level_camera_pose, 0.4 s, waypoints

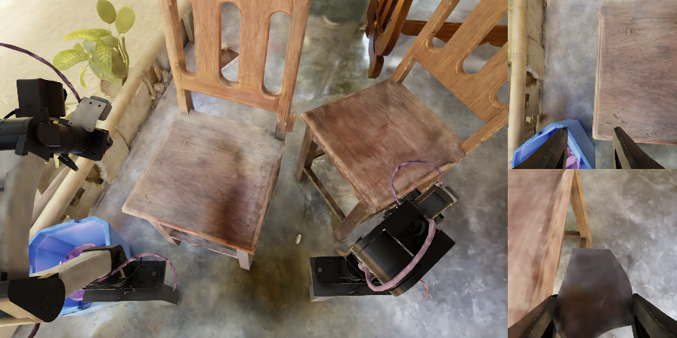R 493 810 317, 63 62 47, 56 7 -83, 49. L -364 587 393, 4 85 53, 95 12 -27, 31. Camera 1367, 0 88 47, 100 0 0
R623703329563562547556507417049 L409647348504585553595512473031

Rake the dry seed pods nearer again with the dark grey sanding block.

R624718320544585528539510409007 L409647348504585553595512473030
